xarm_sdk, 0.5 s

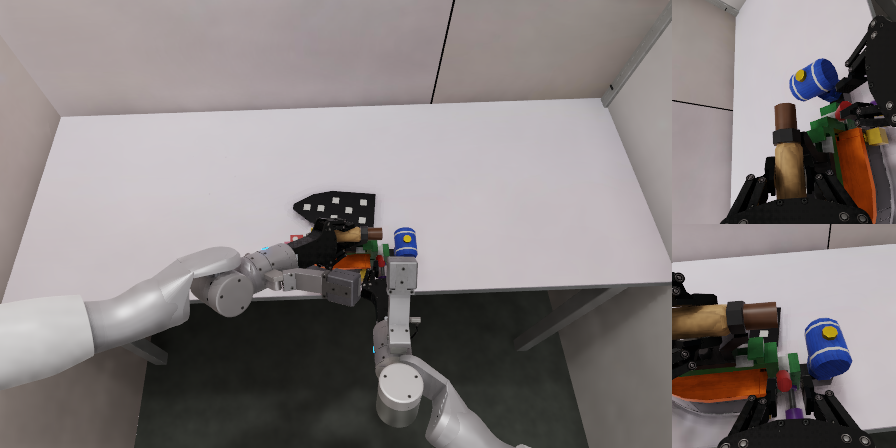R 470 -87 89, 92 0 -39, -1 -100 -1, 23. L 510 -21 142, 55 -70 -46, -65 0 -76, 25. Camera 147 -7 867, 47 1 -88, 0 -100 -1
right.set_servo_cartesian([470.0, -87.0, 89.4, -179.2, -67.2, -1.2])
right.set_gripper_position(271)
left.set_servo_cartesian([510.3, -20.6, 141.8, -121.4, -27.2, -126.5])
left.set_gripper_position(298)

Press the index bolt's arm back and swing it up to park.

right.set_servo_cartesian([453.6, -81.7, 93.0, -179.0, -66.9, -0.3])
right.set_gripper_position(255)
left.set_servo_cartesian([510.4, -20.4, 142.0, -121.3, -27.2, -126.4])
left.set_gripper_position(0)
